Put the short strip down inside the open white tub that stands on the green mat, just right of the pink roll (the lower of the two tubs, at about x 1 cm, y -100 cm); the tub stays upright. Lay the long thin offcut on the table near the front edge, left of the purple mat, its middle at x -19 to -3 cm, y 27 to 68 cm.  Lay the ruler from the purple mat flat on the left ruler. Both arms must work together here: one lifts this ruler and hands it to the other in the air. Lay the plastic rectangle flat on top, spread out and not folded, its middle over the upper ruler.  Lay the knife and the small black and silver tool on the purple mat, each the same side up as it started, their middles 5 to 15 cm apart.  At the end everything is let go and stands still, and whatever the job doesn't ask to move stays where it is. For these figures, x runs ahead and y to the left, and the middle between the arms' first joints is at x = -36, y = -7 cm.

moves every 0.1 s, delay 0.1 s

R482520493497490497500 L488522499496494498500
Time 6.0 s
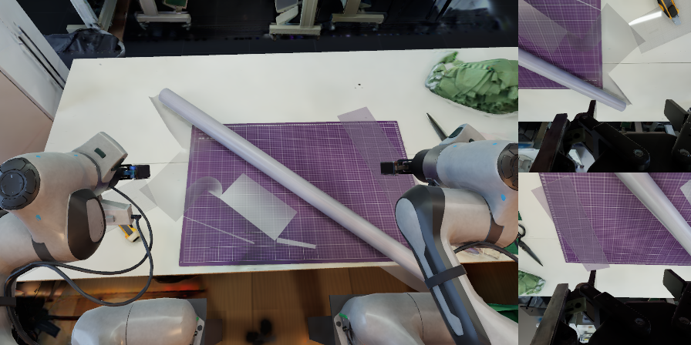C564 R592671336499588548400502494087e587627186 L418667332499587549400500497088e437628182

R463539486494480495500 L477545497492489497500
R446556479491472493493 L466565496488484496500
R437563475490467492493 L458574497487481496500
R435564474490466492491 L455576498486480497495
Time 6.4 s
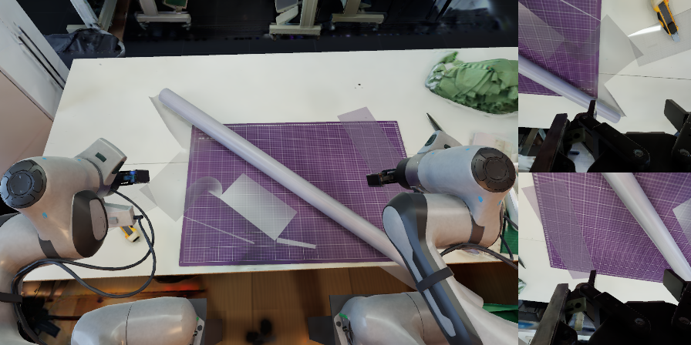C564 R581685332495592539404507472081e592627187 L412682330498591541401505485088e439624187

R436563474491465492500 L454576499486480497495
R437562477492465492494 L454575499485480497493
R438563478491466492500 L455575499485481497500
R437564479490466492493 L455576498484481497500
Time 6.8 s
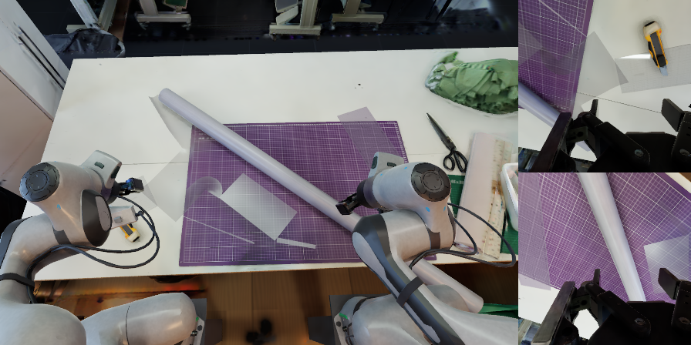C564 R562704323492596527421510440075e601623193 L401705328496596528406507465081e441613201

R437565479489466492500 L455576498484481497500
R436565480488466492494 L454577498484481497500
R435566480488466492500 L453576500484481496500
R435567480487466492494 L451575501484481496494
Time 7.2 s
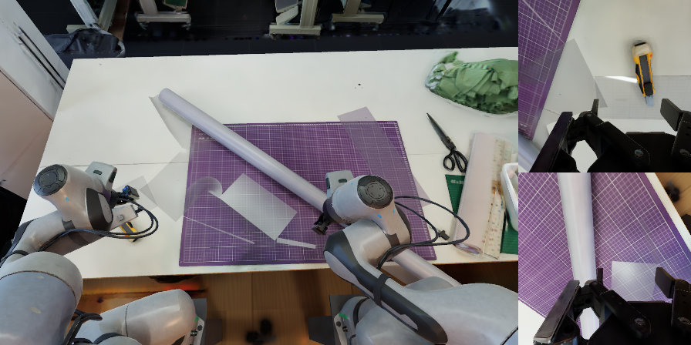C564 R545723315493599516447510416069e603612212 L390727326498599514415506447081e435604225

R435568480487466491500 L451576502484481496494
R444560486488471492495 L463555504488486498494
R453554491490477493500 L476534506492492499500
R468548498493485496500 L487514508497496500500
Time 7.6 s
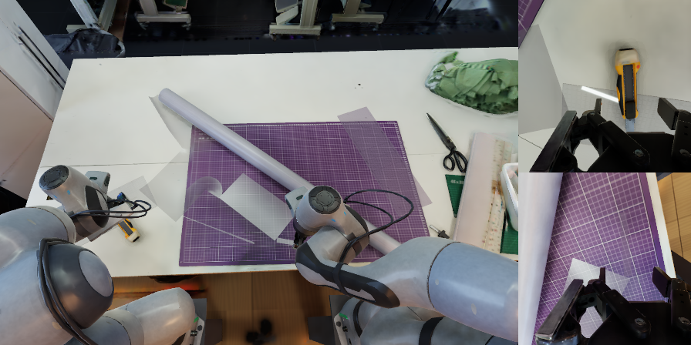C564 R530742308499600504476503403063e591602237 L380746324500600500424500435075e426601248

R479544502496492498500 L493500507
R487529503498496500500 L497494505
R492516502 L499493504
R493504502 L499495502
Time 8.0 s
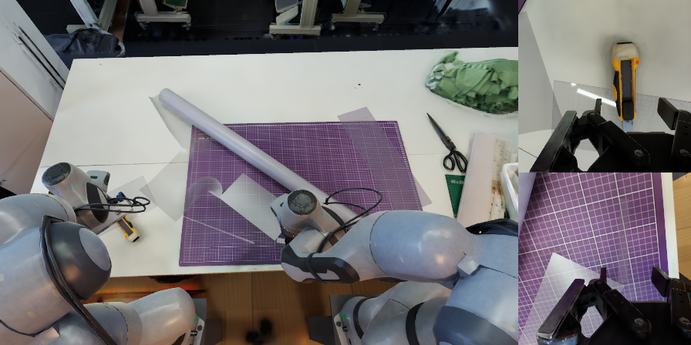C564 R526754308501600500482500402063e578601251 L378747326499600499425499434075e424602254

R493497502 L500496501
R493495502 L501497500
R494495501 L501499499
R495496500 L501500498
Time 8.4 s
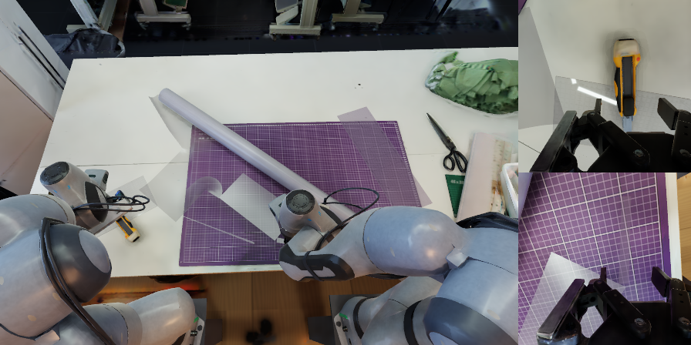C564 R525754309501600500483500402063e576601253 L378746327499600501425500434075e424602254

R496497499 L501501497
R498497499 L502501498
R500498499 L502501498
R501498499 L502500499
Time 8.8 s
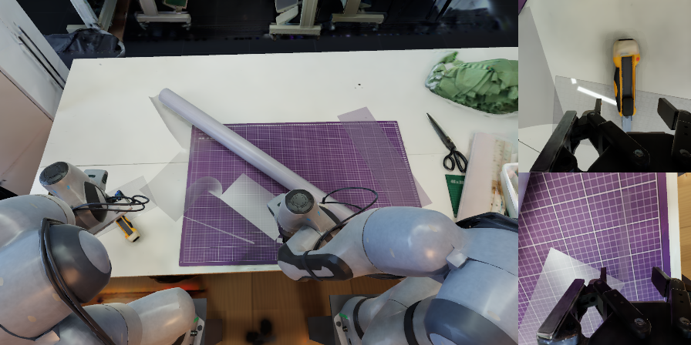C564 R524753308500600500483500401063e576601253 L378746326499600500425500433075e424602253

R501498499
hold
R502499499
R502500498
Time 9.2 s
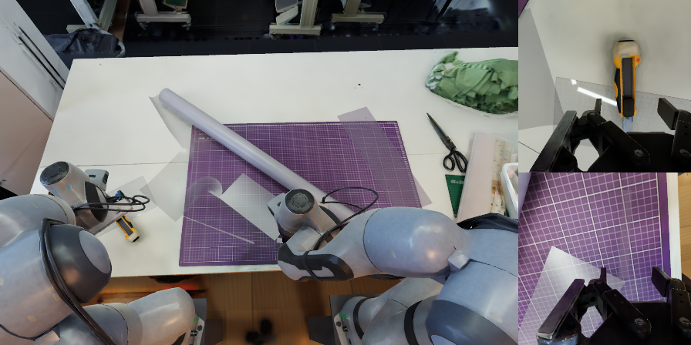C564 R524753309500600500483500401063e577601252 L378746326500600500425500434075e424602253

R502501498
R503501498
R502501498
R502501498
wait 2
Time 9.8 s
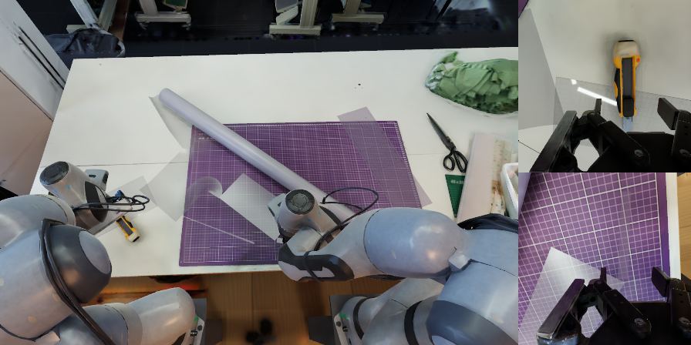C564 R524753308500600500483500401063e577601252 L378746326500600500425500434075e424602253

hold
hold
R499505501500501500479 L499517497
R499511501500501500479 L499533495500499500500
R498515501500501500476 L498543496
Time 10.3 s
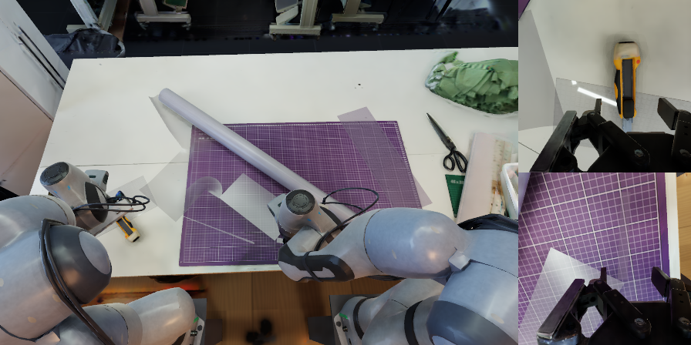C564 R525753308500600500483500401047e577601253 L379747325500600500426500433075e424602255

R498518502500501500492 L495550498
R497521503 L494545500
R497523503 L493539503
R497520503 L493527505
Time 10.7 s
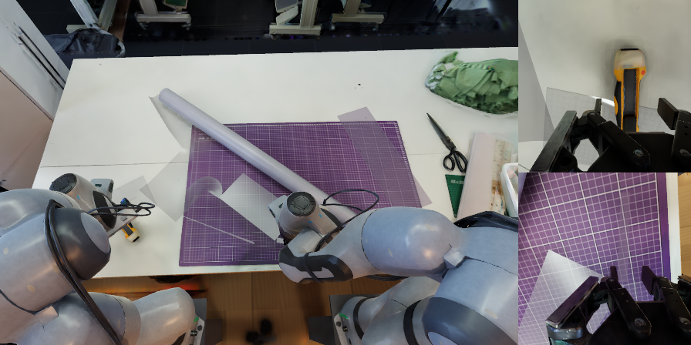C564 R525755308500600500483500401039e575602254 L379758323501600501427501432075e421604262

R497517503 L493516506
R496513504 L492509507
R496510504 L492506508
R495508505 L492506507
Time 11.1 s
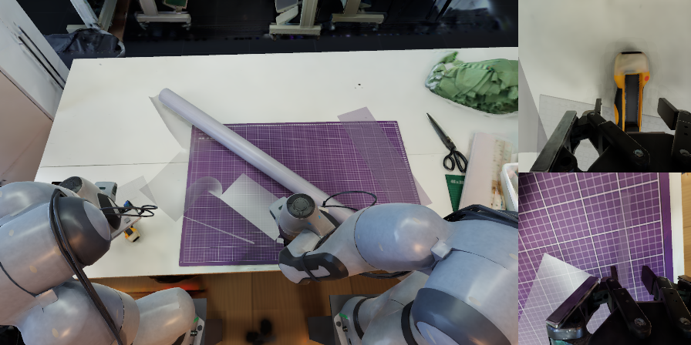C564 R525757307500600500483500401039e573602256 L380761323501600500427500432075e420605266

R495508505 L492506507
R496508504 L493507505
R496507504 L495507504
R497504503 L496505502
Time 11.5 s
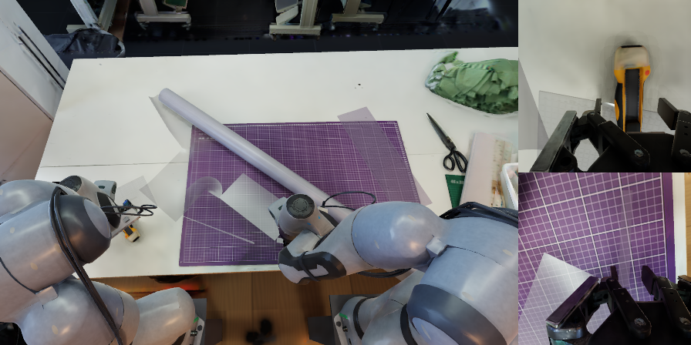C564 R525759308500600500483500401039e572602258 L378762325500600500426500433075e419606268

R497502502 L498503501
hold
R500498500 L501498500
R501497499 L501497499
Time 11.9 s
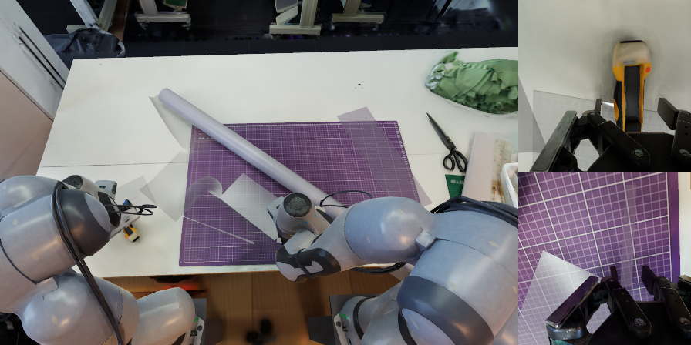C564 R524760309500600500483500401039e570603260 L377763325500600500426499433075e418607270

R502497499 L502497499
R502497499 L502497499
R502497499 L501497499
R502497499 L502497499
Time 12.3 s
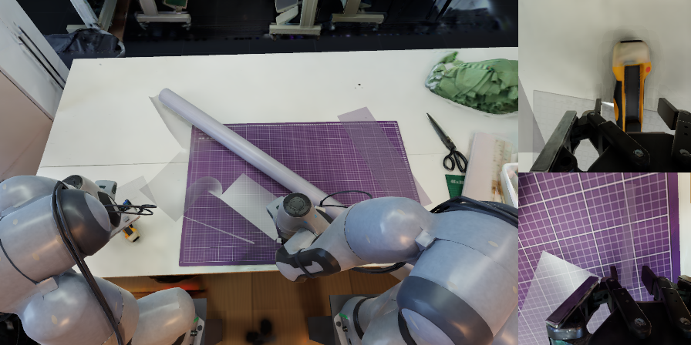C564 R524760309500600500482500402039e570603260 L377763325500600500426500433075e418607270

R502497499 L502497499
R502497499 L502497499
R502497499 L502497499
R502498499 L502498498
R502499498 L502499498
R503499498 L502500497
R503500498 L502500498
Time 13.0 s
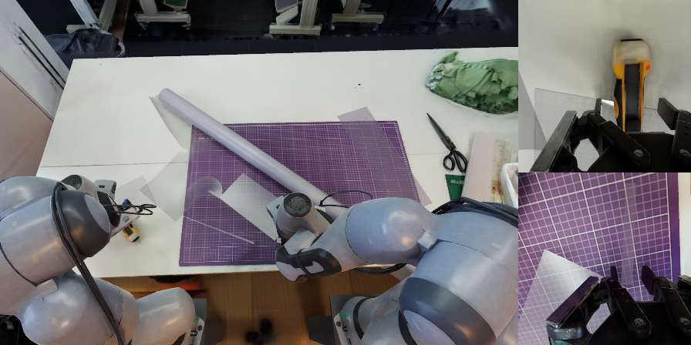C564 R523759309500600500482500402039e571603259 L377762325499600500426500433075e418607269

R502500499 L502500498
hold
hold
hold
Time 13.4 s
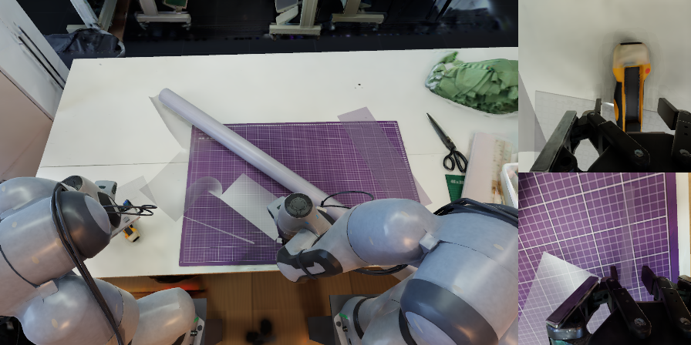C564 R524760308500600500482500402039e571603259 L378762325500600500426500433075e419606269

R500502500
R500505500
R501507500
R501509499
R500510500
R499511501
R498511502
R498512503
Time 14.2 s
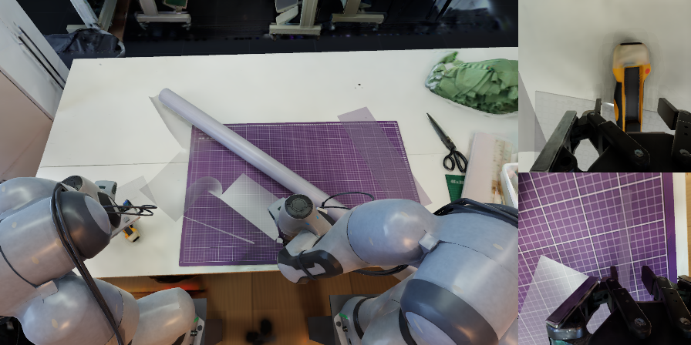C564 R525760308500600500482500402039e571603259 L378762325500600500426500433075e419606269

R498513503
R498514503
R497515503
R497515503
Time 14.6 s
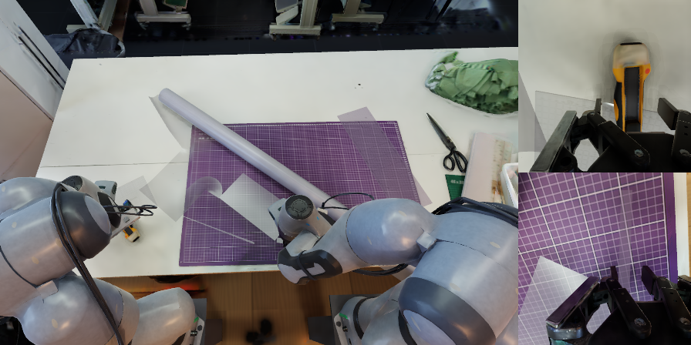C564 R525761307500600500482500402039e570603260 L378762325500600500426500433075e419606269

R497515503
R497515504
R497515504
R497515504
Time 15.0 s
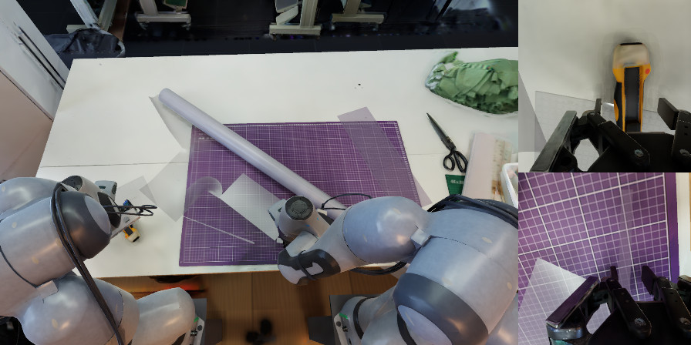C564 R525762307500600500482500402039e569603261 L378762325500600500426500433075e419606269

R497515504
R497514504
R496514504
R496514505
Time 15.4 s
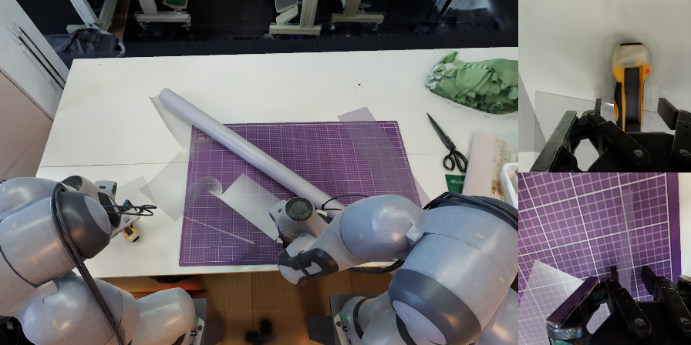C564 R525764307500600500482500402039e568604262 L378762325500600500426500433075e419606269

R496514505
R500500500
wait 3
R500503500 L499502501
R500506500 L499503501
R500508500 L499504501
R500508500 L499504501
R500508500 L499504501
R500508500500499500461 L499504501500500500460
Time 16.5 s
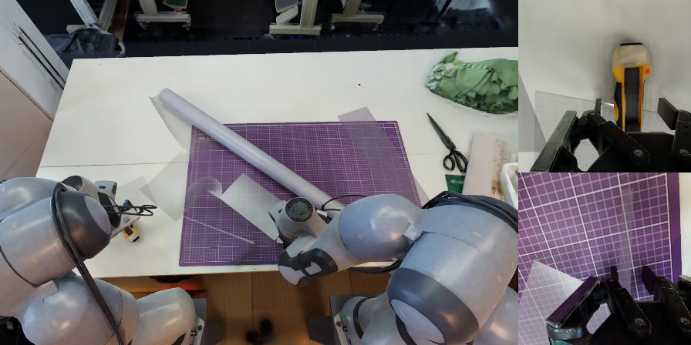C564 R525764307500600500482500402039e568604262 L378762325500600500426500433075e419606269

R500508500500499500461 L499504501500500500460
R500508500500499500462 L499504501500500500460
R501509498500499500478 L499504501500501500460
R501509500500500500488 L499504501500501500460
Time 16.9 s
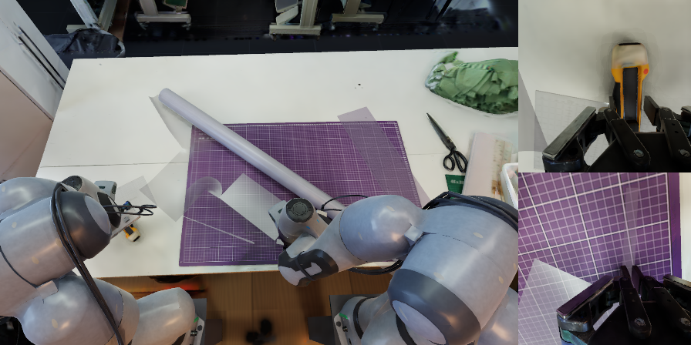C564 R525764307500600500482500402012e568604262 L378762325500600500426500432043e419606269

R501509500500500500488 L499504501499501500460
R501509500500500499488 L499504501499500500460
R501509500 L499504501
R501509500 L499504501
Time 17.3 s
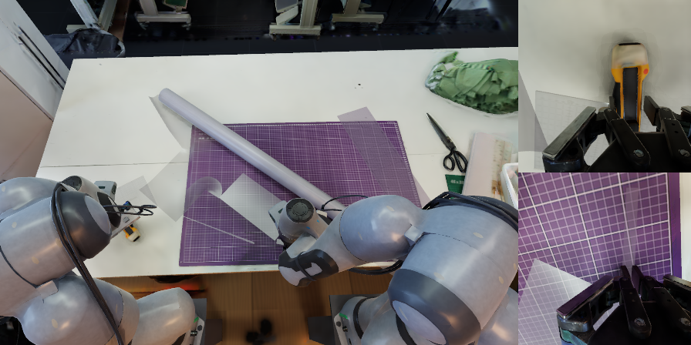C564 R525764307500600501482501402012e568604262 L378762325500600500426500433043e419606269

R501509500 L499504501
R501509500 L499504501
R501509500 L499504501
R501509500 L499504501
R501509500 L499504501
R501509500 L499504501
R501509500 L499504501
R501509500 L499504501
R501509500 L499504501
R501509500 L499504501
R501505500 L500485501
R501500500 L501466501
R500496499 L514457506500504500490
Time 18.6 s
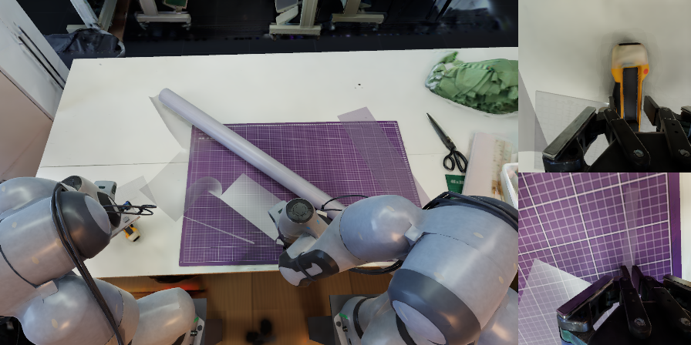C564 R525764307500600501482501402012e568604262 L378762325501600499426500433043e420606267

R500492499 L526450510501507501490
R495491496 L551457516501512501490
R490490492 L571468519501516501490
R483489490 L585479520500519501490
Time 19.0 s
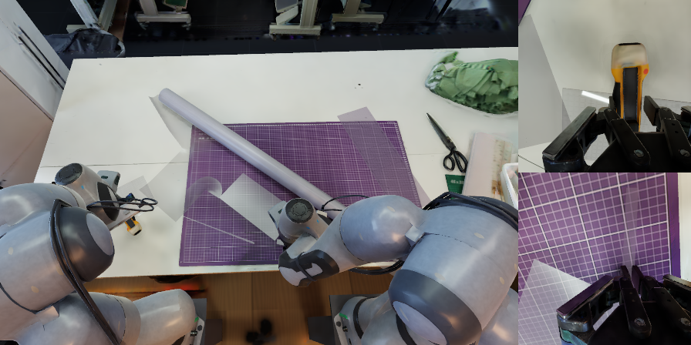C564 R525764306500600500482500402012e568604262 L388751331501600500418501442043e424603261

R479489488 L588486519500521502490
R480481492 L586489518500521502490
R481473497 L582489518500521502490
R491458509 L579488515500520502490
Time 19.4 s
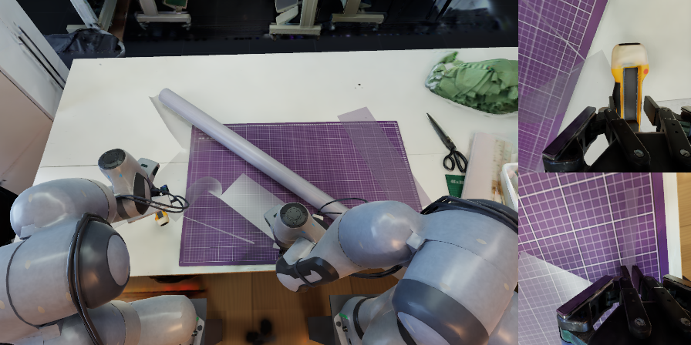C564 R521762303501600500482500402012e570603258 L416750339501600499407501464043e430602259

R500446519500502501490 L577487514500520501490
R521443532500508501490 L576487511500520501490
R541444543501514502490 L577488509500520501490
R558449550501518502490 L578490503500519501490
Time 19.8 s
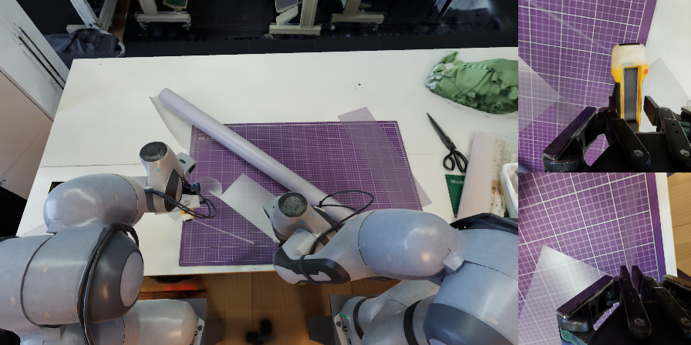C564 R525749309501600500475500403012e578601250 L441749343501600500401501488043e435602259

R567453553501519502490 L579492499500519501490
R571457552500518501490 L579493494500518500490
R570458552500518501490 L579494490500518500490
R569458553500518500490 L579495484499518501490
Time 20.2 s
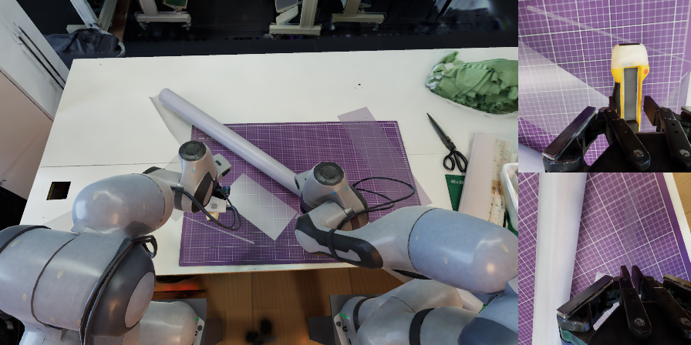C564 R546738324500600500454500411012e588601242 L466747341501600500401501511043e439603259

R568459554500518500490 L579495479499518501490
R570461550500518500490 L579496474500518501490
R572463547500518500490 L579496471500518501490
R576467541500518500490 L578496468500518501490
